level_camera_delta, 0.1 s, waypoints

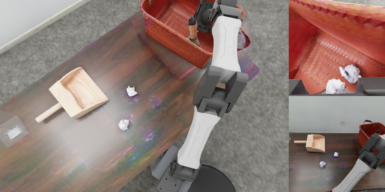R 206 684 474, -22 75 62, 94 34 -9, 28. Camera 757, 0 97 25, 100 0 0

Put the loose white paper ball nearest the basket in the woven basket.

R489521504501496504494
